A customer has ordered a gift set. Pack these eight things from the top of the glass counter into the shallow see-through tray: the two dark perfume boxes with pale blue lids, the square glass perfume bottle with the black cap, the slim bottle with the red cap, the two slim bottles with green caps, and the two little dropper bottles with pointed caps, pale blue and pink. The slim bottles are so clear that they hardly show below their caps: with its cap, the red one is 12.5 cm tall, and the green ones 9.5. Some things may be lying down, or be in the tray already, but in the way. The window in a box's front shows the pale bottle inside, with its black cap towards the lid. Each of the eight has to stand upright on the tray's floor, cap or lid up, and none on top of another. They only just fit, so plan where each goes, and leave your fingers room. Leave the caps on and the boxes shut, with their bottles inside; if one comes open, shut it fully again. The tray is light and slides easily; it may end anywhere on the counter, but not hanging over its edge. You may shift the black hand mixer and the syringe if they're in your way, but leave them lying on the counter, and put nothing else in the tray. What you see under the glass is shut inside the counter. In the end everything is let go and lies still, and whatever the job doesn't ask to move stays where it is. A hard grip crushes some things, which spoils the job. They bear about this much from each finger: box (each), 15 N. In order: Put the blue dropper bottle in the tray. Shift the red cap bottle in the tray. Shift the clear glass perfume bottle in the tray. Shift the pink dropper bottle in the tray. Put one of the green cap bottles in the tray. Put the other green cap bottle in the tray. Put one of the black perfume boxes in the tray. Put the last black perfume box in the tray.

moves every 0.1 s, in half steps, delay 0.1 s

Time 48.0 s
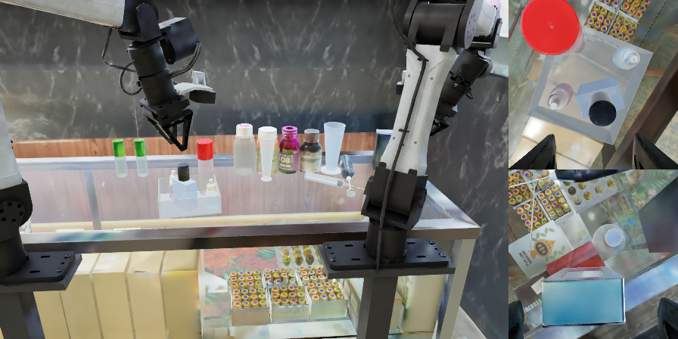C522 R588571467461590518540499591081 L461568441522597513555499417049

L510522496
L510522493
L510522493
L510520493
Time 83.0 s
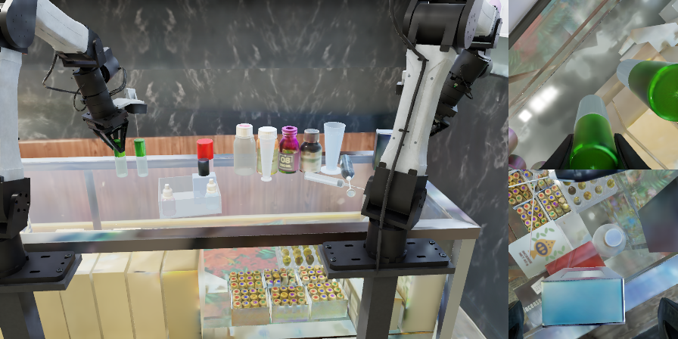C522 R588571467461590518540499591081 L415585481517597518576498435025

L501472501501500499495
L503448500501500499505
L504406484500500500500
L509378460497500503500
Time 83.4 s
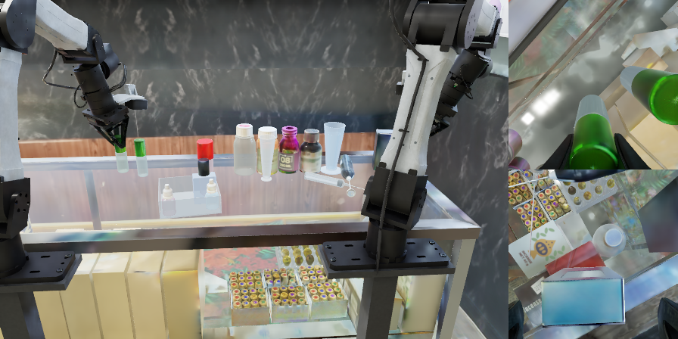C522 R588571467461590518540499591081 L416581483518596521576500435025

L522390428492502503500
L534408407492502503500
L544434397490502504500
L547450400490500504500
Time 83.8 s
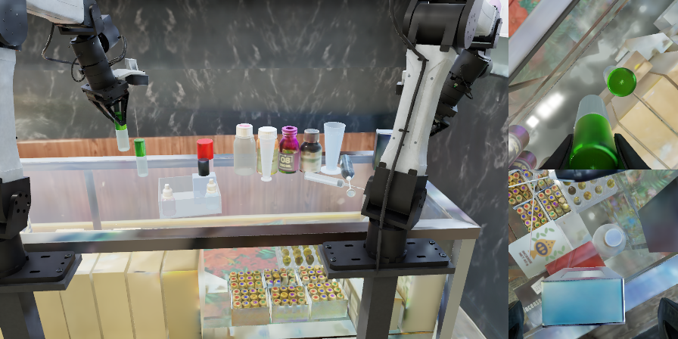C522 R588571467461590518540499591081 L420566479519596522573501432025

L543462401489498503500
L540470401487496504500
L522480422487494504500
L522478425490492504500
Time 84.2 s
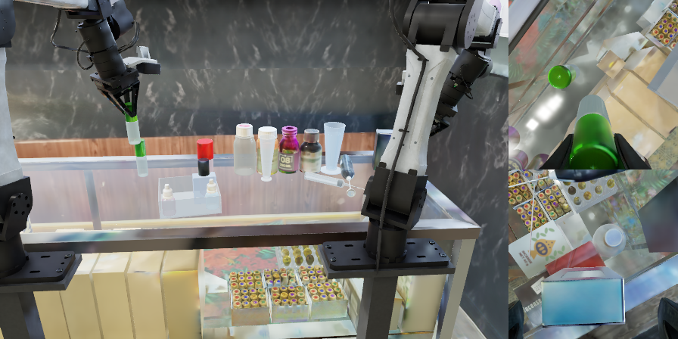C522 R588571467461590518540499591081 L430559468520596521570501429025

L526474424490492504500
L534464415493494504500
L527466425493494504500
L524462428494494503500
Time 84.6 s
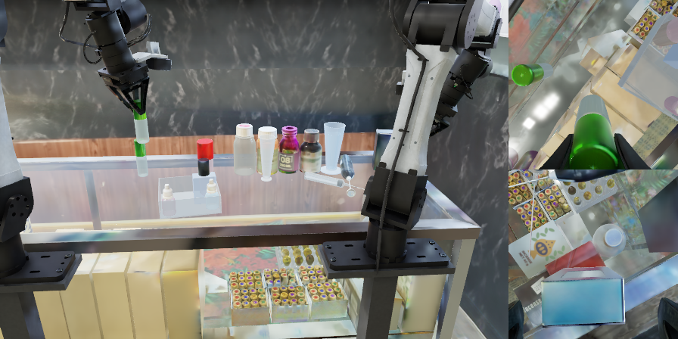C522 R588571467461590518540499591081 L438555460520596518569499427025

L524458431496492504500
L533446428499492501500
L526448438501494501500
L524452436501492501500
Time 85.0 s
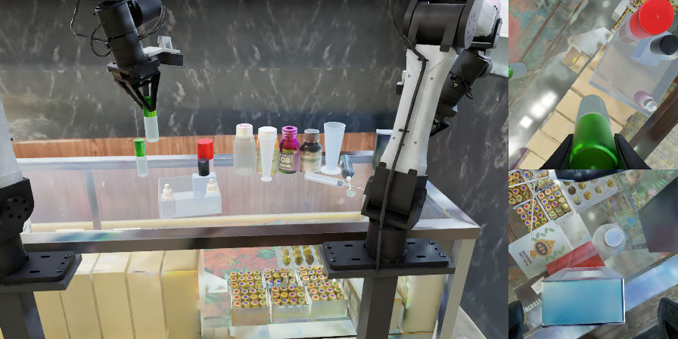C522 R588571467461590518540499591081 L446551451521596516567498425025

L526458435500492503500
L534458429499492504500
L523464444500492503500
L524482451500490503500
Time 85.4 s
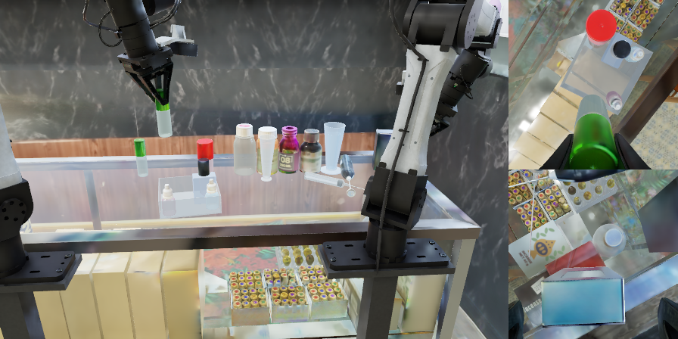C522 R588571467461590518540499591081 L455546443522596516564498423025

L530502453499490504500
L541510454499492504500
L533510462499492504500
L520528489500488506500
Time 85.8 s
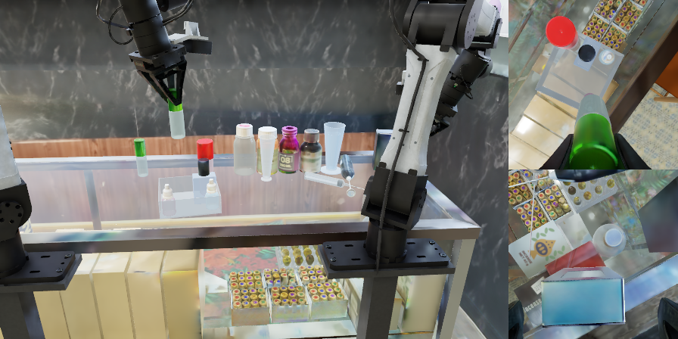C522 R588571467461590518540499591081 L462545435523596515563497422025

L510540510500488506500
L510548518501488504500
L511548520501490504500
L513540518503492503500
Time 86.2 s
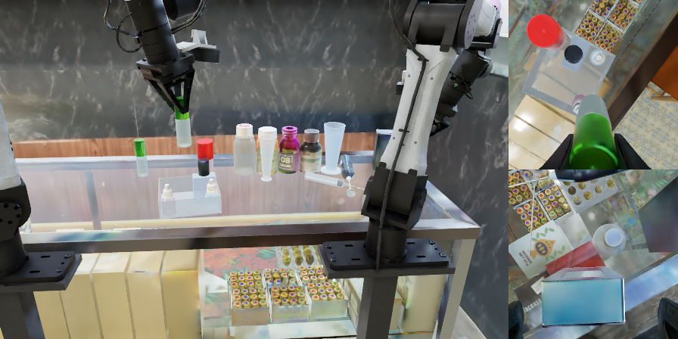C522 R588571467461590518540499591081 L465549433522597514564497423025

L513534518504492501500
L508532517503492503500
L507530516503494503500
L506530514503494503500
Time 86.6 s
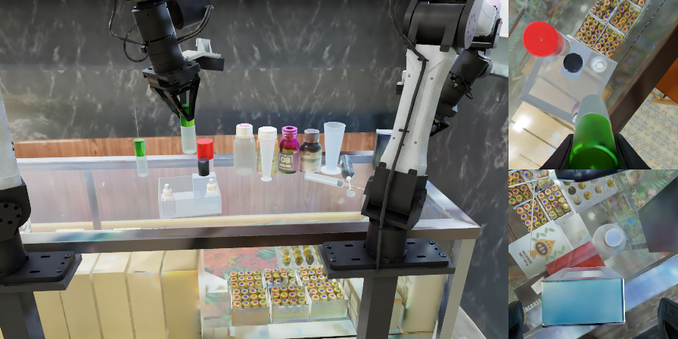C522 R588571467461590518540499591081 L467552435522596515565497424025

L504530513503494503500
L503528511501494504500
L501522510501494504500
L499518507501494504500
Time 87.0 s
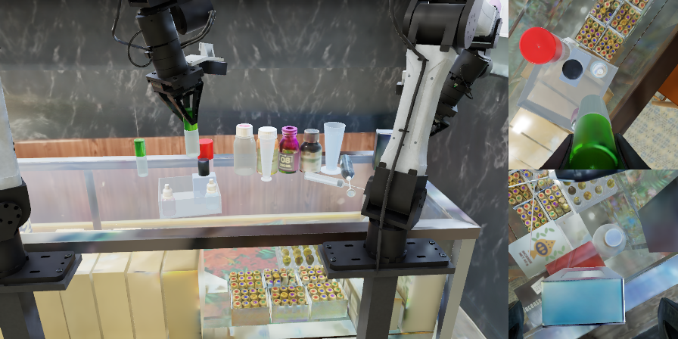C522 R588571467461590518540499591081 L468554436522596515565497424025

L496516507501494504500
L494514506501494504500
L496514504501494504500
L496514504501494504500
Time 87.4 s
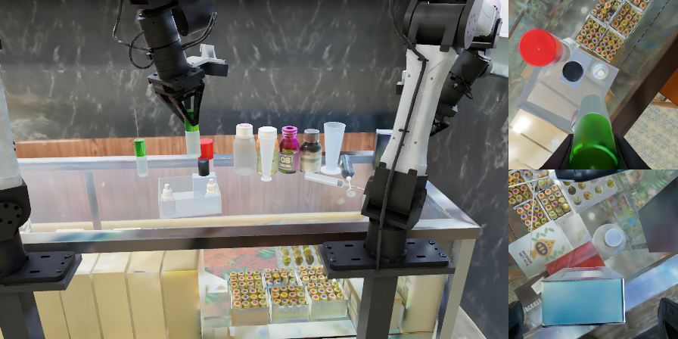C522 R588571467461590518540499591081 L468555437522596515565497424025

L497510503
L499506501
hold
hold
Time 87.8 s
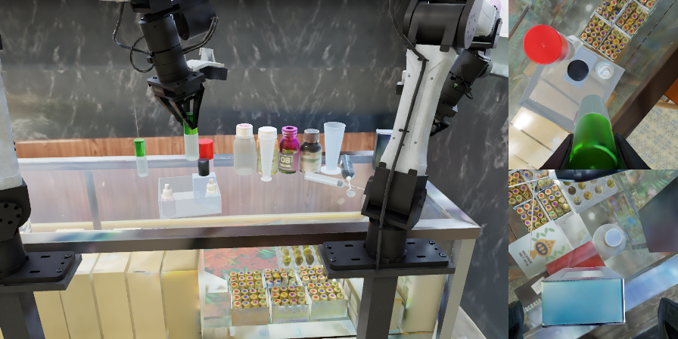C522 R588571467461590518540499591081 L467556437520597516567499426025

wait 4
L500502497
L503506494
L503512494
L503514497
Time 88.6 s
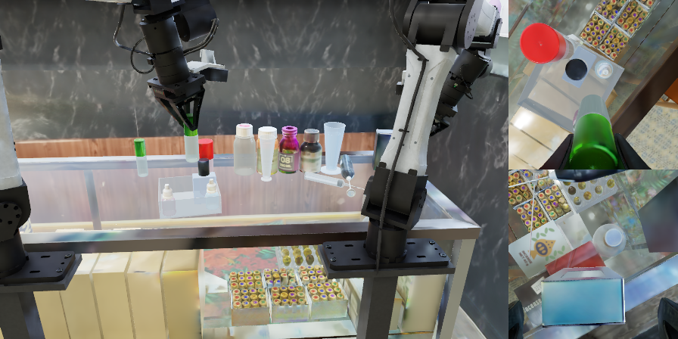C522 R588571467461590518540499591081 L468557437520597516567499426025

L501510501
L501506504
L504506504
L503506503
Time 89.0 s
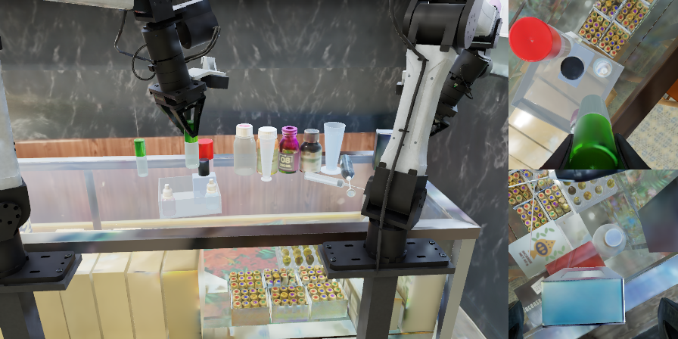C522 R588571467461590518540499591081 L468560436519597515567499426025

L501508504
L501508504
L501504504
L501504504
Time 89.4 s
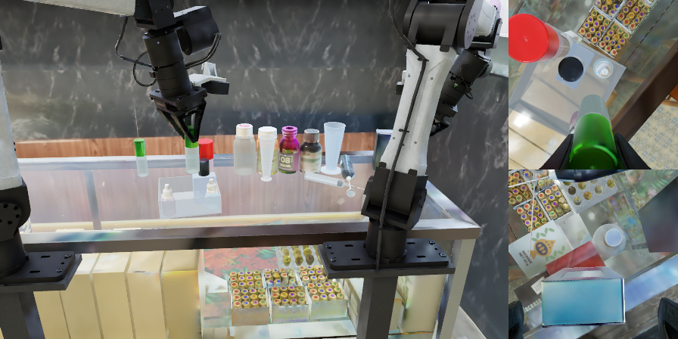C522 R588571467461590518540499591081 L468563436519597515567499426025

L501506504
L500506503
L500504503
L501504504
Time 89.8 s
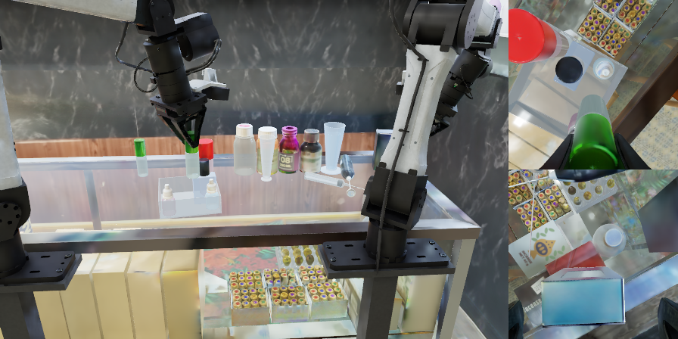C522 R588571467461590518540499591081 L468566436518597515567499426025

L501502504
L501502504
L503502503
L501502504
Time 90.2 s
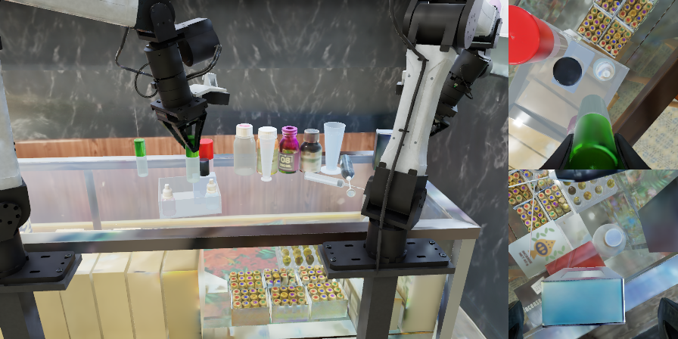C522 R588571467461590518540499591081 L468568436518597515567499426025

L500504503
L503504503
L501502504
L501502504
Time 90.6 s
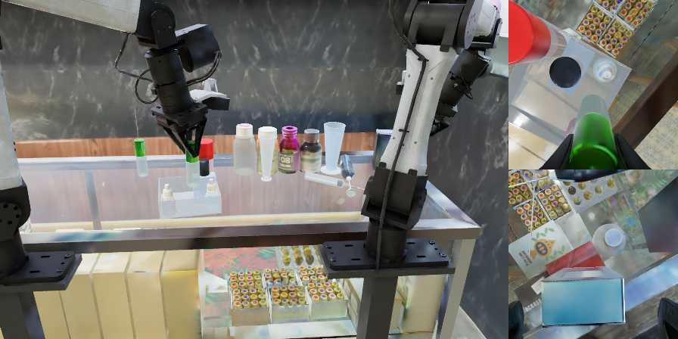C522 R588571467461590518540499591081 L468570436518597515567499426025

L501502504
L500502503
L501502504
L501504504
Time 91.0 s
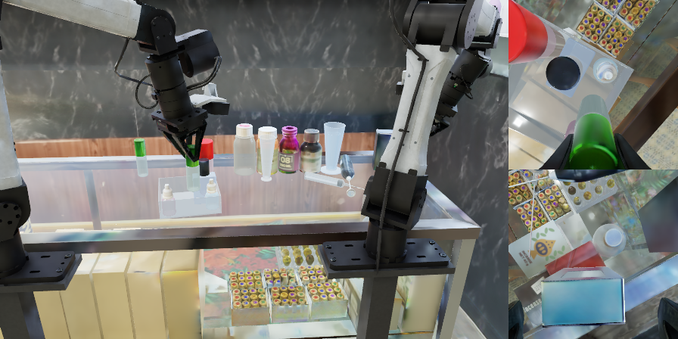C522 R588571467461590518540499591081 L468573436518597515567499426025

L501502504
L503504503
L504504504
L503502503
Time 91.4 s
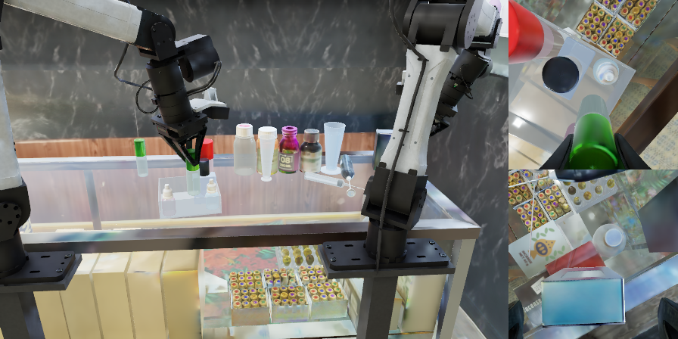C522 R588571467461590518540499591081 L468575436519597515567499426025

L501504504
L501506504
L503506503
L501506504
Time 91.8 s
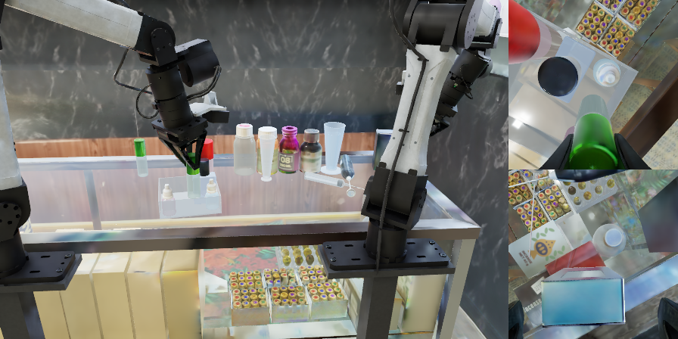C522 R588571467461590518540499591081 L467577436519597515567499426025

L504508504
L504506504
L506508503
L507508501
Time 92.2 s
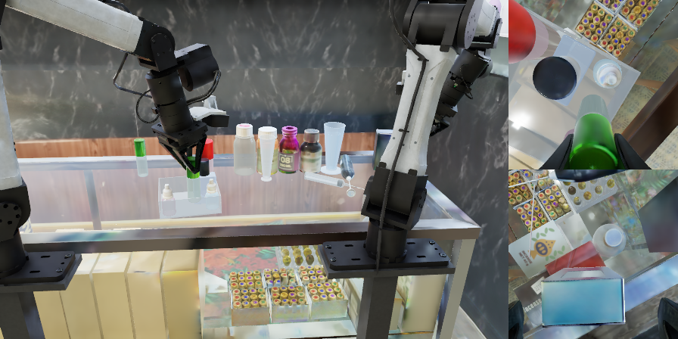C522 R588571467461590518540499591081 L468579436519597516567499426025

L508510500
L508512500
L508514500
L508512500
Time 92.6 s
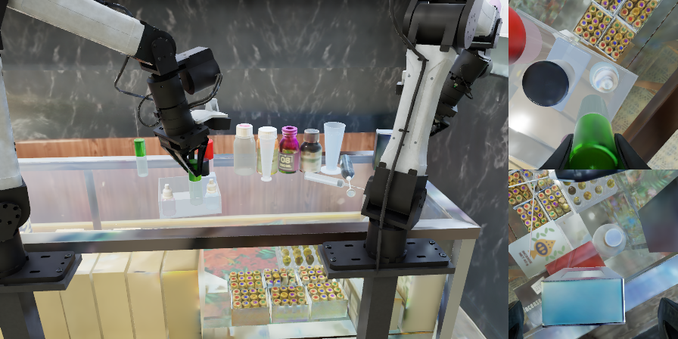C522 R588571467461590518540499591081 L469580436520597516567499426025

L506514500
L506514500
L503514500
L503508503
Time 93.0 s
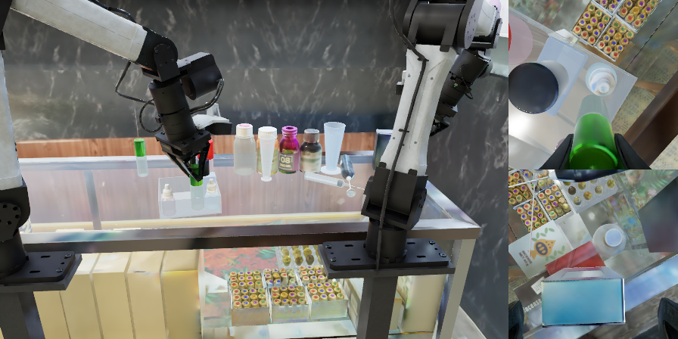C522 R588571467461590518540499591081 L469583435520597516567499426025

L503502503
L503500503
hold
hold
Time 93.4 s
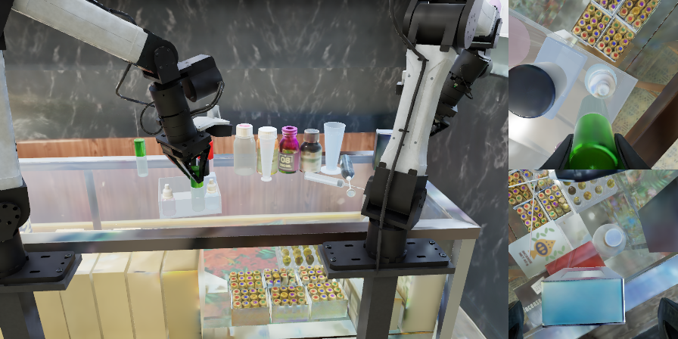C522 R588571467461590518540499591081 L469583435520597516567499426025

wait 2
L500502500
L500506500
L500504500499500501514
L500504500499502501509
L500500500500502500505
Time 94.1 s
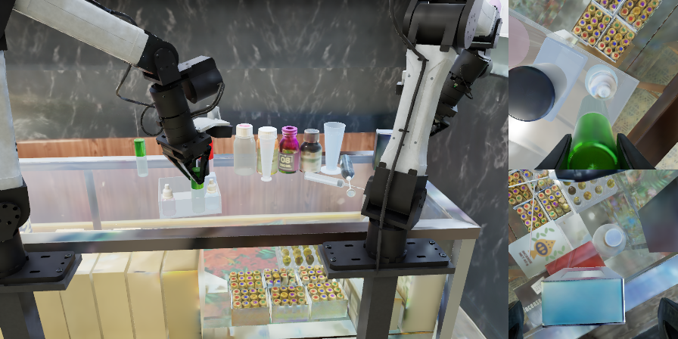C522 R588571467461590518540499591081 L469584435520597516567499426032

hold
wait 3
L500480500
L500460500
L500446500
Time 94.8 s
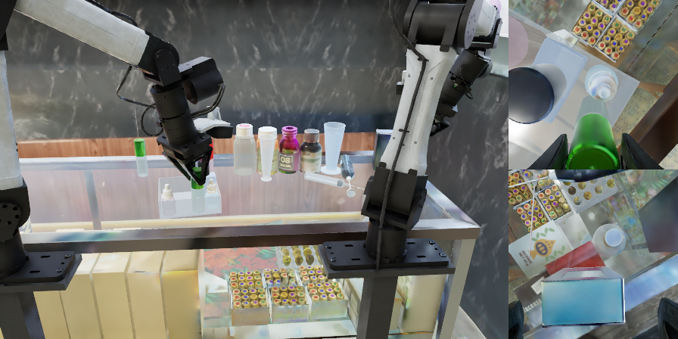C522 R588571467461590518540499591081 L470584435520597516567499426034

L500434500
L494426497
L490420493
L469404511
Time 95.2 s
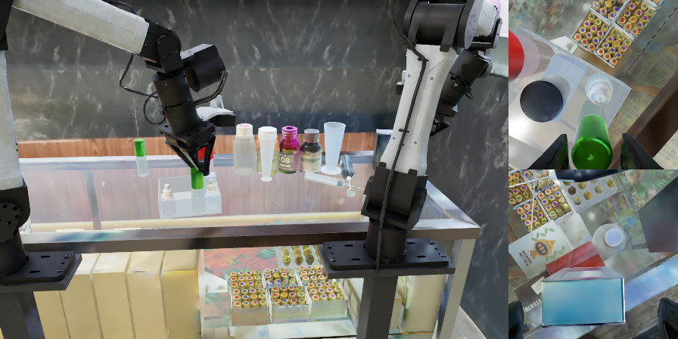C522 R588571467461590518540499591081 L471578437521596517567499426034

L446394528499504501500
L425408541499506501500
L414428546497510503500
L419446535496514501500
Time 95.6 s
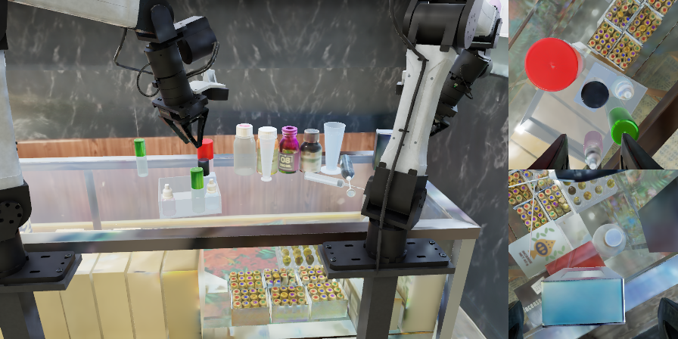C522 R588571467461590518540499591081 L466566445520596520569501427034

L428460532494518500509
L432468534496518499509
L438472536497518497505
L440476539496520496509
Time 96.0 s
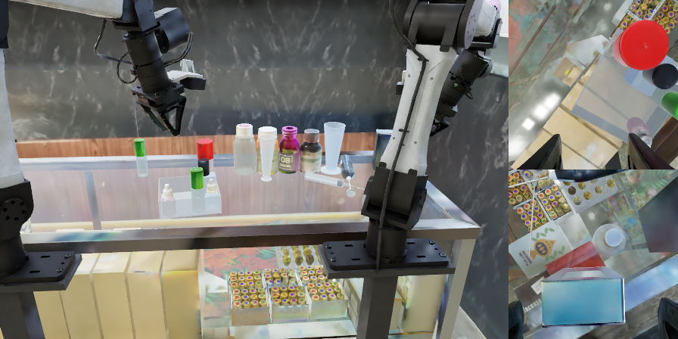C522 R588571467461590518540499591081 L453564454518597519567502426042

L443478542496520496509
L445484544494520497505
L445490544493520496500
L445490544493520496500
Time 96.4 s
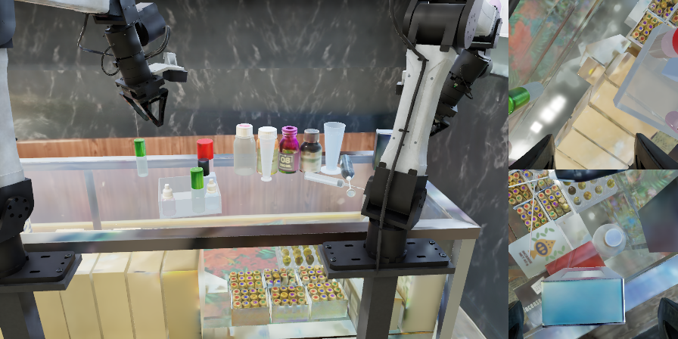C522 R588571467461590518540499591081 L442562464519596520565503424051

L447488544493518496500
L453498546493518496500
L462510546493518496500
L467518541492518494500
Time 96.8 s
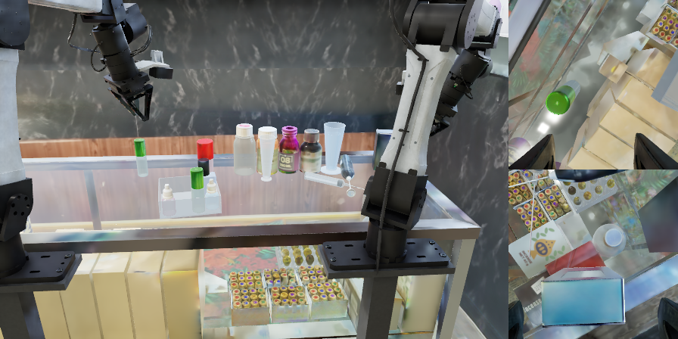C522 R588571467461590518540499591081 L433562474519596519562504422051

L480512525492516494500
L494514514494512494500
L507516504496510493500
L510522504496508493500
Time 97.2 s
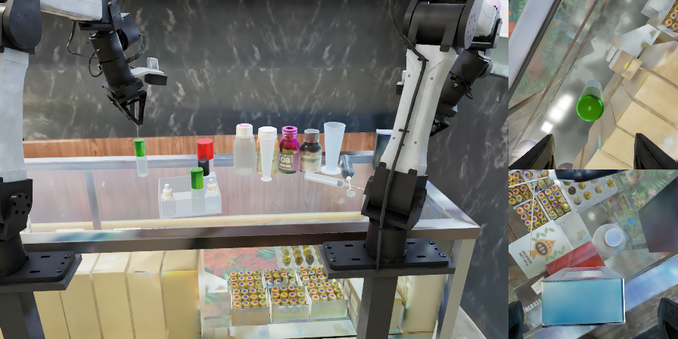C522 R588571467461590518540499591081 L428566480518597517559503419051

L510528504494508491500
L510532504494506491500
L508530503494506491500
L507524504497504492500
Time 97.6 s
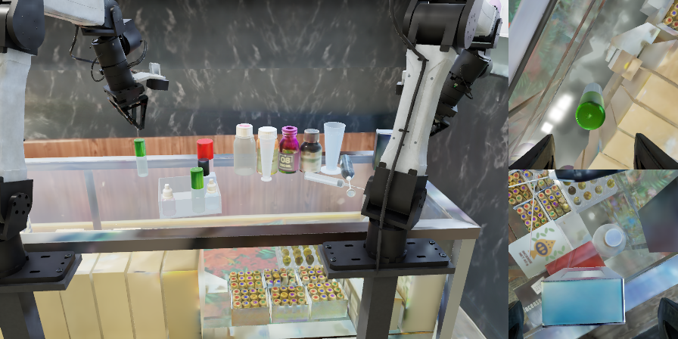C522 R588571467461590518540499591081 L429570481519597515558502418051

L508522506497504492500
L507522504497504492500
L507522504496504493500
L506518500496504493500
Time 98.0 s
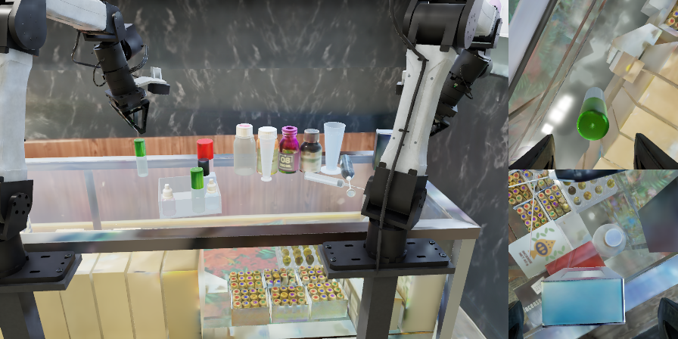C522 R588571467461590518540499591081 L429572482519597515557502418051

L506512500496504493500
L506508497496504493500
L506506497496502493500
L506506497496504493500
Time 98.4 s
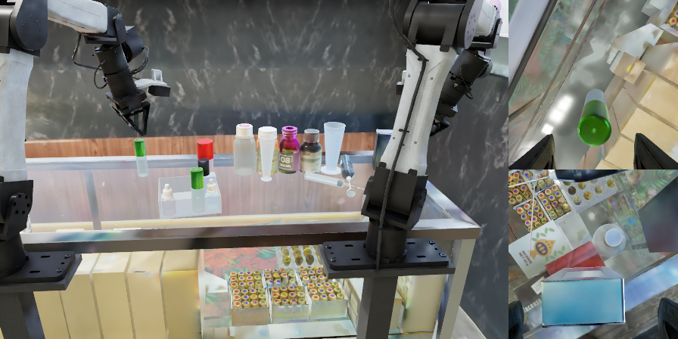C522 R588571467461590518540499591081 L429573482519597515557502418051

L504508496496504493500
L503506497496502493500
L503504497
L503502497
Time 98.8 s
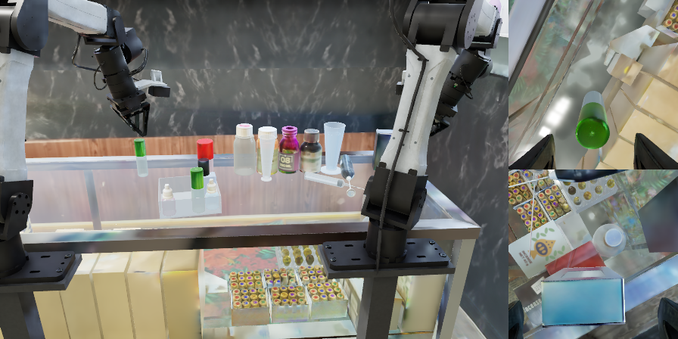C522 R588571467461590518540499591081 L429574482521597514557500418051

hold
hold
hold
hold
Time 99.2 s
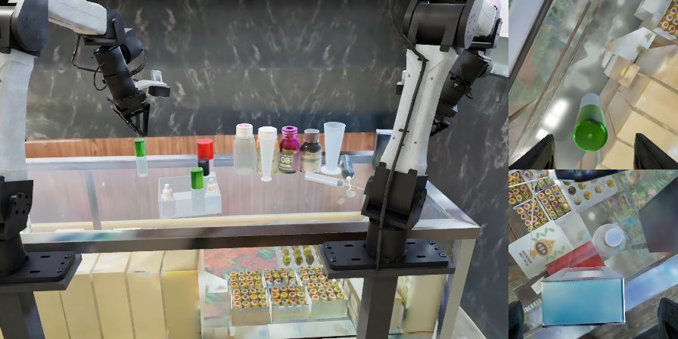C522 R588571467461590518540499591081 L430574482523596513556498417051

L497510500
L493520501501500501500
L494528503
L494530506
L497516511
L499516513
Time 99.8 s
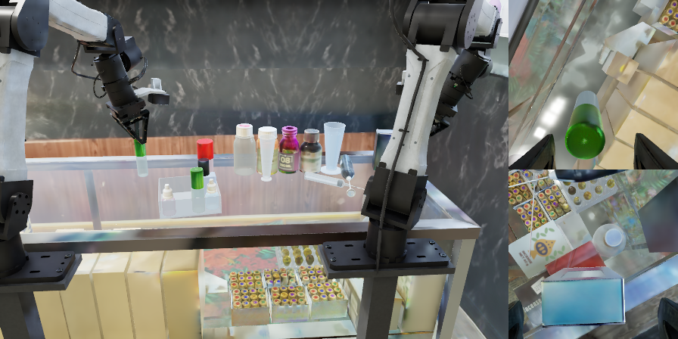C522 R588571467461590518540499591081 L429579481522597512556497417051

L500514511
L497518508
L499512507
L499512507
